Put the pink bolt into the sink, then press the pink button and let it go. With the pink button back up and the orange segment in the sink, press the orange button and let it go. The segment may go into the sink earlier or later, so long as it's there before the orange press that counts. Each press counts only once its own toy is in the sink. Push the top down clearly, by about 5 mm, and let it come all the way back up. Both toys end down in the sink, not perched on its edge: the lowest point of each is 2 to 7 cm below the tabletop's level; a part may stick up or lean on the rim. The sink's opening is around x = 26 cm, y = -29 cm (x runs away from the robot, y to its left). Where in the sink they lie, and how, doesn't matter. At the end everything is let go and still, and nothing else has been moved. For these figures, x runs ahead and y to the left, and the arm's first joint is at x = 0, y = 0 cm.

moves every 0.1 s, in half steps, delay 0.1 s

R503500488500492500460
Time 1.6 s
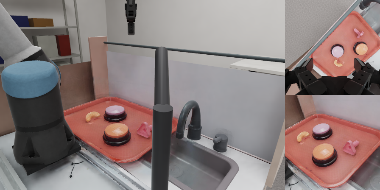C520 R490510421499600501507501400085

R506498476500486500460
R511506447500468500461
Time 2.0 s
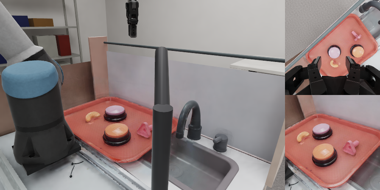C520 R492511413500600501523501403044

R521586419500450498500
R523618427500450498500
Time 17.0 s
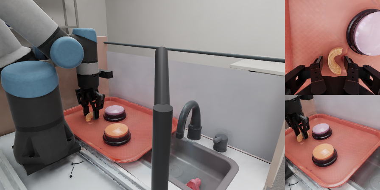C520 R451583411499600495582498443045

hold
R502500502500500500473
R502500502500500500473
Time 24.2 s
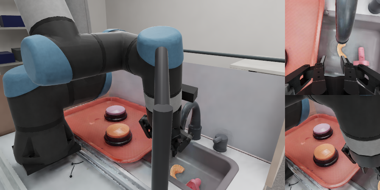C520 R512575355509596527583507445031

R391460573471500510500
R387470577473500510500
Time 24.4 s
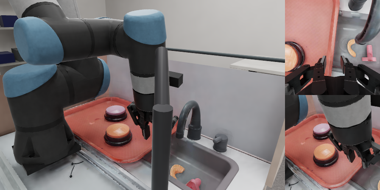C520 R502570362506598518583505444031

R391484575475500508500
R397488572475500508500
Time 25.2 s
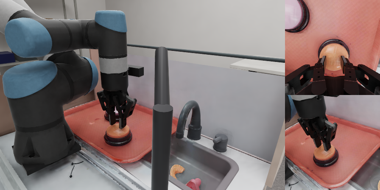C520 R481573377500600501583501444031

hold
hold
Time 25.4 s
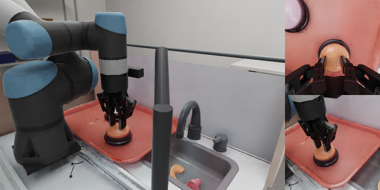C520 R481573377500600501583501444031

R500502498
R500504498
R500506500
R500506500
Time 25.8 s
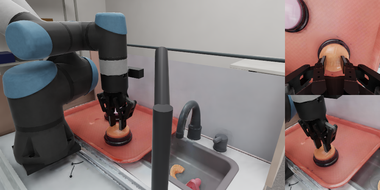C520 R481573377500600501583500444031

R498506500
R498506500
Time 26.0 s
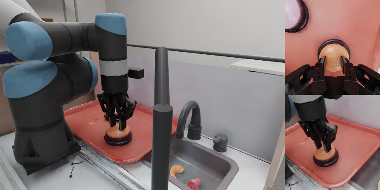C520 R481574377500600501583500444031

R498504500
R500504500
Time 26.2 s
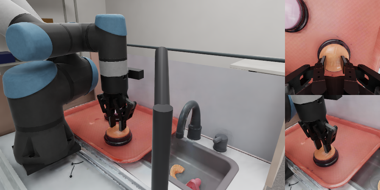C520 R481574377500600501583500444031

hold
R498504500
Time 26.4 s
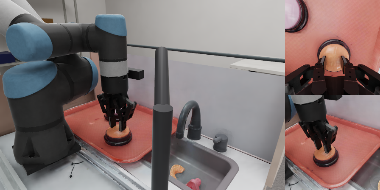C520 R481574377500600501583500444031

R498504500
R498504500
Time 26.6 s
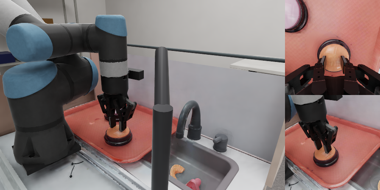C520 R481574377500600501583500444031

R500500500
hold
hold
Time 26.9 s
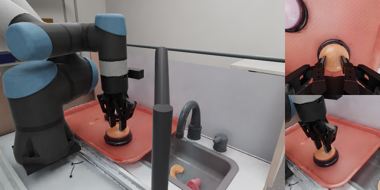C520 R481574377500600501583500444031

hold
hold
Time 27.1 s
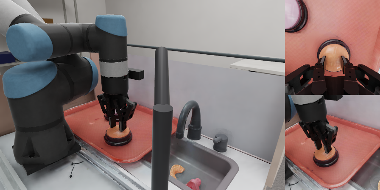C520 R481574377500600501583500444031

R500486500500500500540
R500472500500500500540
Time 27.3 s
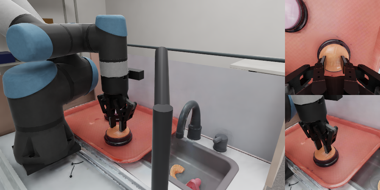C520 R481574377500600501583501444033

R504432500500500500540
R506402500500500498539
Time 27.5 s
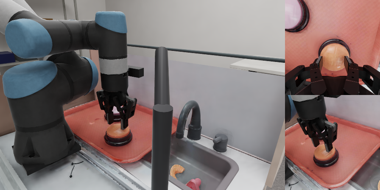C520 R480570377499600501583501444058

R514378503500500498527
R516380505498500498514
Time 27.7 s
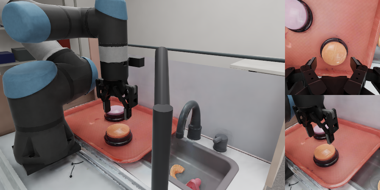C520 R481559377500600501583501444083

R516408505
R512438503
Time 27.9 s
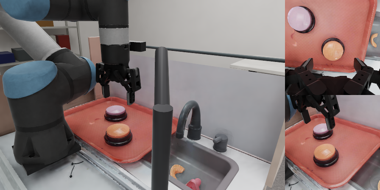C520 R483549378500600501583500444085

R506474500
R504486500
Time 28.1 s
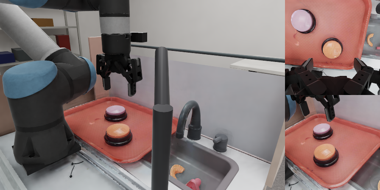C520 R483547378500600501583500444085

hold
R502496500
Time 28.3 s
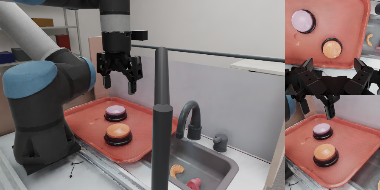C520 R483546378500600501583500444085

hold
hold
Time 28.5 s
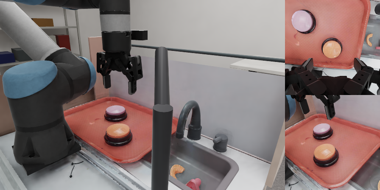C520 R483546378500600501583500444085

hold
hold
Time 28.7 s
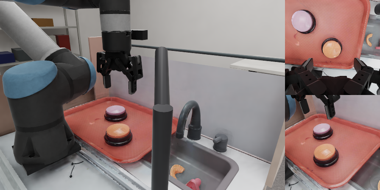C520 R484546378500600500583500444085

hold
hold
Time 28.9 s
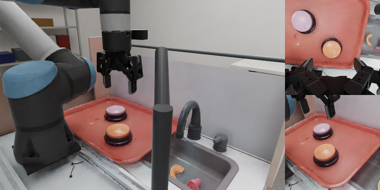C520 R484546378500600500583500444085

hold
hold
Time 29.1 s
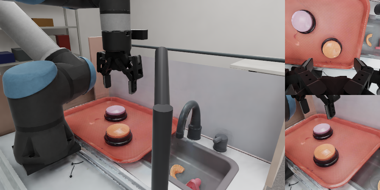C520 R484546378500600501583500444085

hold
hold
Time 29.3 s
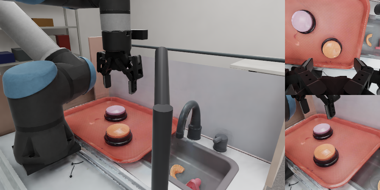C520 R484546378500600501583500444085

done
